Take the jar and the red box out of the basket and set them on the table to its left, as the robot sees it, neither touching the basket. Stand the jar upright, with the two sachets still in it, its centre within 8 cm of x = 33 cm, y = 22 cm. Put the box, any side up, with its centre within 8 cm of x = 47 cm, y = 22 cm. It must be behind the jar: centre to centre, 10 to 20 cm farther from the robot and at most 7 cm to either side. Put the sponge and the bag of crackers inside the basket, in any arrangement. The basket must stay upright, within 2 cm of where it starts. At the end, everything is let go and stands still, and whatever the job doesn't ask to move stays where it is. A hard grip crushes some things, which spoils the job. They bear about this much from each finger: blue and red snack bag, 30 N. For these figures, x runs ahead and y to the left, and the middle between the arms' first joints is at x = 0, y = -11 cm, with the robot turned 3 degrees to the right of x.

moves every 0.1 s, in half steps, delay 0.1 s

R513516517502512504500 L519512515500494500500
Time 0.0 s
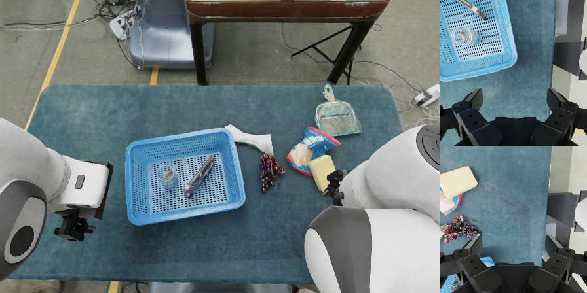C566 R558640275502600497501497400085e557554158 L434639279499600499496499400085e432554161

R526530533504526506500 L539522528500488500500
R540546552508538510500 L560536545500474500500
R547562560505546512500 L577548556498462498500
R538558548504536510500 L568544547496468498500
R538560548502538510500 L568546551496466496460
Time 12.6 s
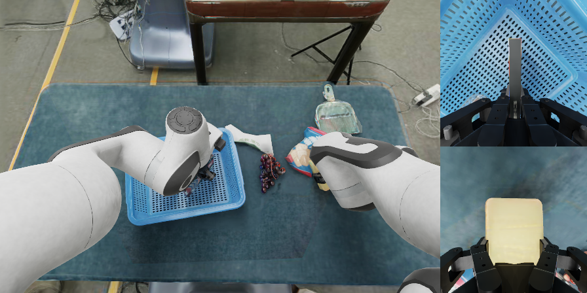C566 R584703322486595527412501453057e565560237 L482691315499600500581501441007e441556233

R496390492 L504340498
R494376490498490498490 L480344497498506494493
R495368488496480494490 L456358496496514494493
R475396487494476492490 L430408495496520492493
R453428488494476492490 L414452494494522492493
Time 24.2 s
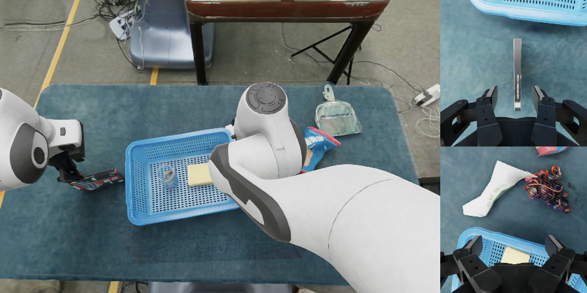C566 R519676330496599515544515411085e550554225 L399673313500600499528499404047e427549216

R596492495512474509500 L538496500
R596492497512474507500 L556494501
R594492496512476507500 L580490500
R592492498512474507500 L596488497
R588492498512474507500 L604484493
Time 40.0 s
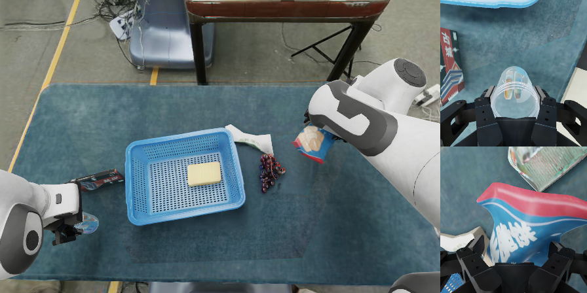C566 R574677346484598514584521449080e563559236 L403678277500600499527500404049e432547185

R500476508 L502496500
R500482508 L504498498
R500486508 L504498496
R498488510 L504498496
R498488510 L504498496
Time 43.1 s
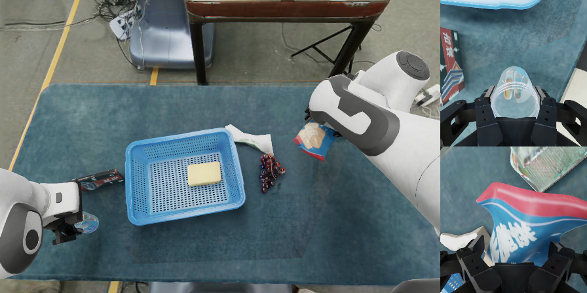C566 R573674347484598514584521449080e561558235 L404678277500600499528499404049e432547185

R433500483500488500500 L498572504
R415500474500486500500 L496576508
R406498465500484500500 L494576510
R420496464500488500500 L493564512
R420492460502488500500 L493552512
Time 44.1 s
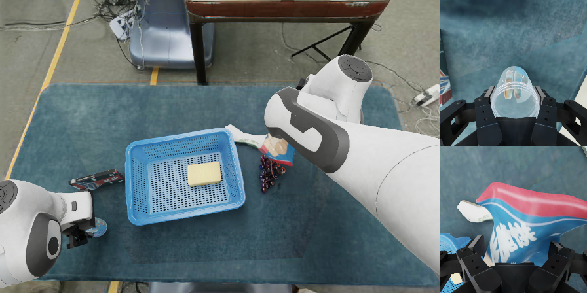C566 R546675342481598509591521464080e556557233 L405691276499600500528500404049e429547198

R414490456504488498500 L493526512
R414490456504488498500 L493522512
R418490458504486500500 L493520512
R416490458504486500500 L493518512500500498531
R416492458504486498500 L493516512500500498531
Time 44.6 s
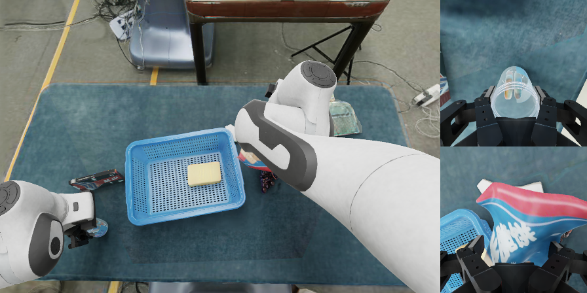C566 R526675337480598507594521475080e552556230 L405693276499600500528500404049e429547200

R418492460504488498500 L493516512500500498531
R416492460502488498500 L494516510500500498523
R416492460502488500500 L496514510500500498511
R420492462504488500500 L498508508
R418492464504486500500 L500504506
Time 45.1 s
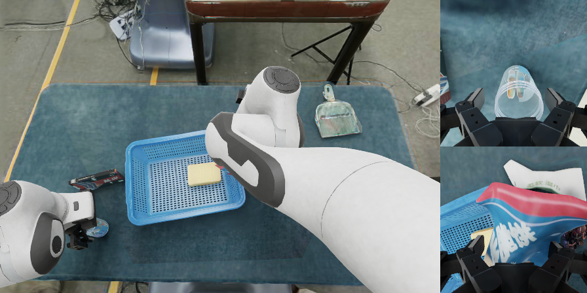C566 R510675332480598506596521483080e549556229 L404694277499600500528500404080e428547203

R418492464504486498500 L500498502
R418494466504488498500 L502494500
R415494470504488498500 L502484498
R411494472504486500500 L502474496
R413496478502486500500 L502468496
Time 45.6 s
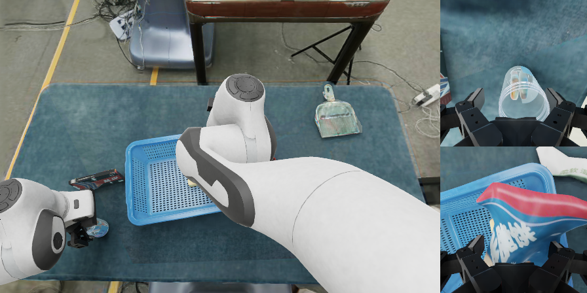C566 R492674326480598504598520494080e545556228 L403695278500600500528500404080e428547205

R411498480502486500500 L502448494
R409502482502488500500 L504432492
R411506482500488500500 L504422490
R409506480500486500500 L505412488
R407506480500486500500 L503408486
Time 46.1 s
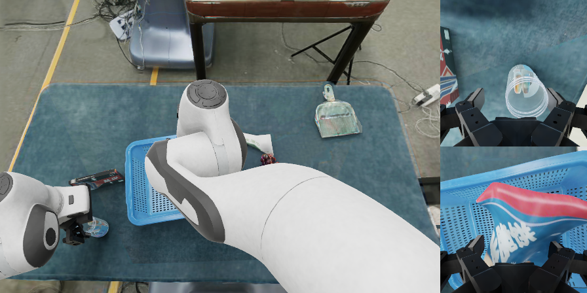C566 R475673321479598503598521504080e541557229 L403689279501600500528500404080e429547199

R411506480500486500500 L503408484
R413520480498486500500 L501410482
R415532480498486500500 L501414482
R427538485498488500500 L501426482
R444560491498490500500 L499448482
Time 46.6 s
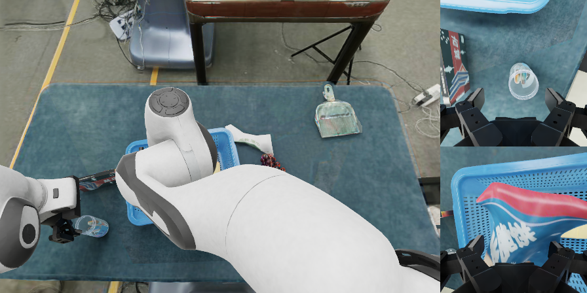C566 R459675316479598501597521514080e536560232 L404675280502600501528500404080e432547185

R458578498500492500500 L499468480
R474572503 L499484480
R484580505 L499490480496500504500
R488582505 L499492480496500504500
R492580506 L499492480496500504500
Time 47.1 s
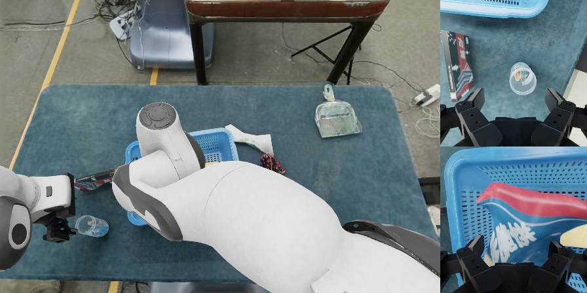C566 R453688315479598499596520518080e531566239 L404671279502600501528501404080e433548181

R492580506 L497490484
R492572506 L495490488
R492566508 L492492490
R494554508 L492498492
R494546508 L494502494
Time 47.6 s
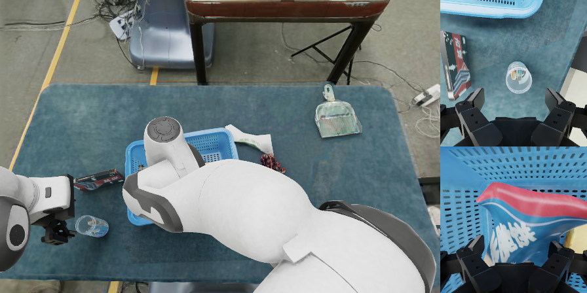C566 R453702315479598499596521518080e529572245 L404669278502600500527500404080e434548179

R496534508 L498506496
R498528508 L500506498
R500524506
R500524504
R502522504502498498505 L500500504
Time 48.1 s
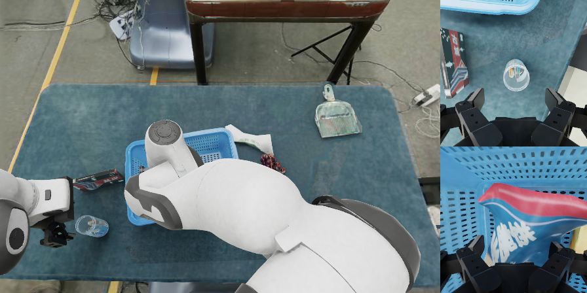C566 R452705315479598499596521518080e528575247 L404669277501600499528499404080e434548178

R502522504502498498505 L500500504
R504516502502500500505 L500500504
R506508500502500502500 L500500504
R508500498500500510500 L500500504
R512492497497498516500 L500500504
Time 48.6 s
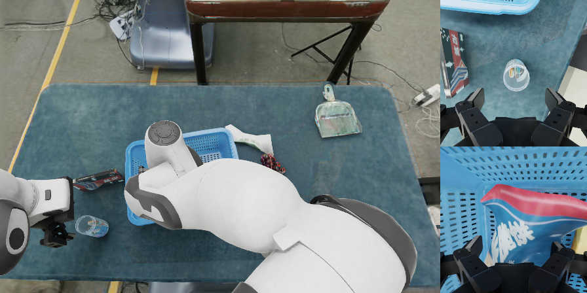C566 R451706316478598499596521519085e528575247 L404669277500600499528499404080e434548178

R514486497497498522500 L500500504
R518480497495498526500
R522476495497500524500
R524474493497500522500
R523470489497500516500
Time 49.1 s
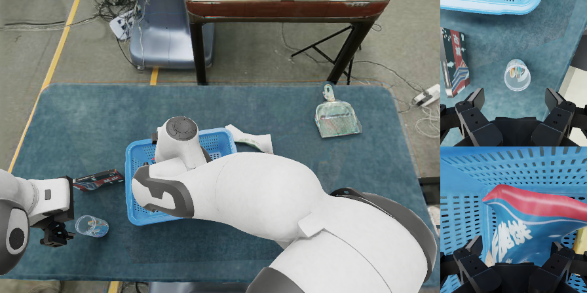C566 R453703317468595497593532519085e534575250 L404669277500600500528500404080e434548178

R521464487497500512500
R517464485500500508500
R515462483500498506500
R513460479
R513462477
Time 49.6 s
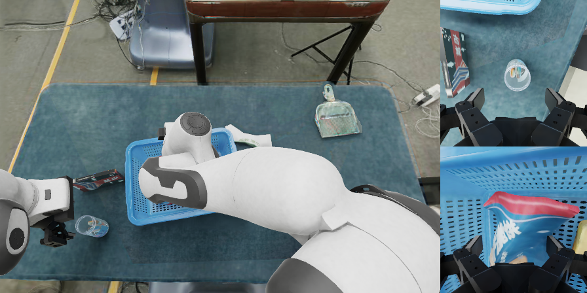C566 R455700319462593497591538518085e539574251 L404669277500600500528500404080e434548178

R515462475
R517464475
R517466475
R517470475
R515476475
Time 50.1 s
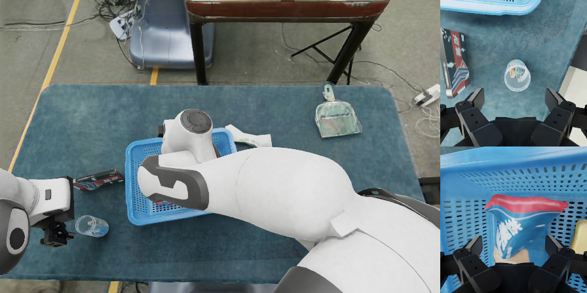C566 R455697319462592497591538519085e539572249 L404669277500600500527500404080e434548178

R513480475
R513484475
R513484475
R513486479
R511488484
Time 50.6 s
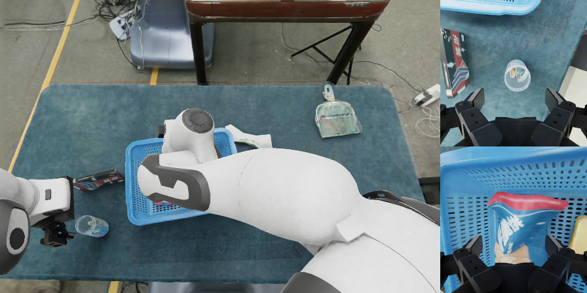C566 R456695317461592496590539519085e540570248 L404669277500600500528500404080e434548178

R506492492
hold
hold
R496506504
R496506504
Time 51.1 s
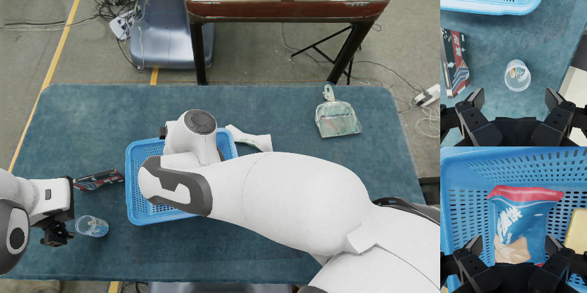C566 R457693315462592496590539519085e541568246 L404669277500600500528500404080e434548178

R496506504
R496506504
R496506504
R496506504
R496506504
R496504504
R496502506
R496500508
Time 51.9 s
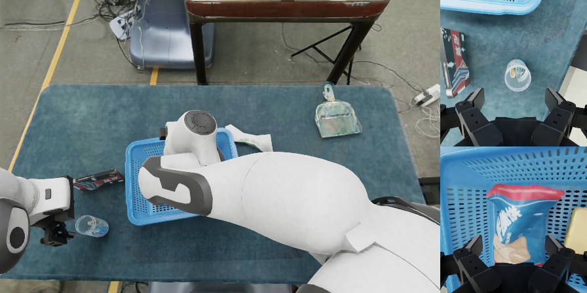C566 R457694315462592495590539519085e541568246 L404670277500600500528500404080e434548178

R496498508
R496498506
R498500504
hold
hold
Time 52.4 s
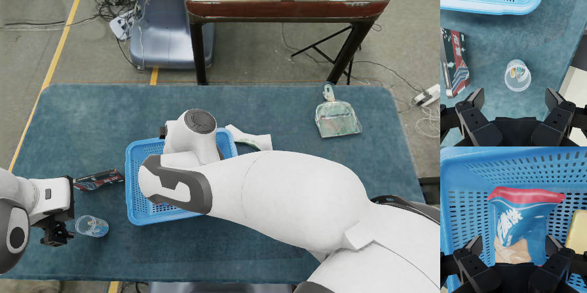C566 R457694316461592496590539519085e541569246 L404670277500600500528500404080e434548178

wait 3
R500472500
R500446500
R500408498
R504374492
R511358488
R515358487
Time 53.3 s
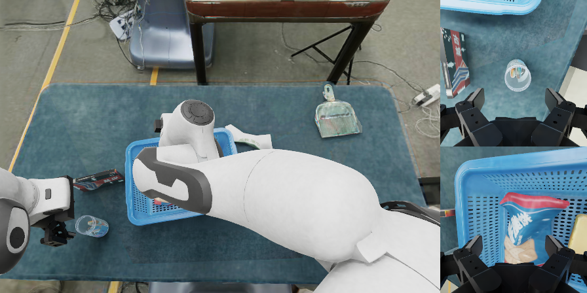C566 R455687318460592496589540520085e541567244 L404670277500600500528500404080e434548178

R517400483498504496500
R517444483498504496500
R515480481496504496500
R515500481494504496500
R515504481494506496500
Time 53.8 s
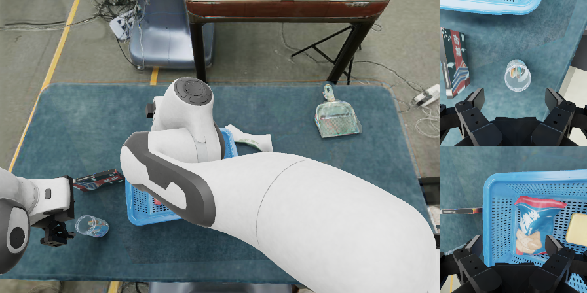C566 R455668318460592497589540522085e543560235 L404670277500600500528500404080e434548178

R515502483494506498500
R513500487
R510496490
R506492492
R504490494
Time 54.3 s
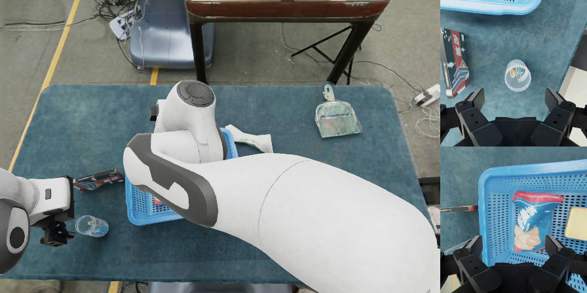C566 R456670317460592496590540518085e544560235 L404670277500600500528500404080e434548178

R502492496
R500494498
hold
hold
R500504502
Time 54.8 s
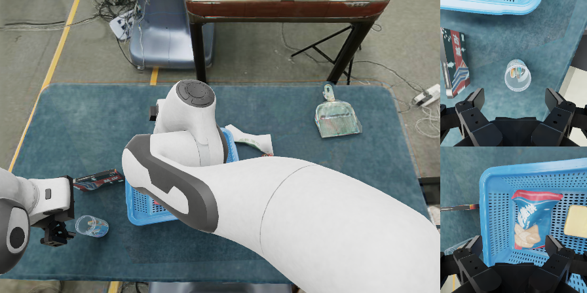C566 R457668316461592496590539518085e544559233 L404670277500600500528500404080e434548178

R500504502
R500504502
R498502504
R498502504
R498502504
R498502504
R498502504
R498502504
R498502504
R498502504
R498502504
R498502504
R498502504
R498502504
R498500504
R498500504
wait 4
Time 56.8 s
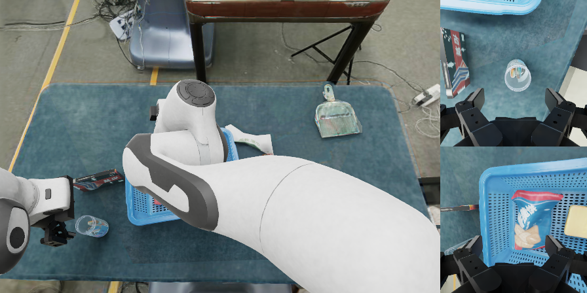C566 R457669316461592496590539518085e544559234 L404670277500600500528500404080e434548178

done
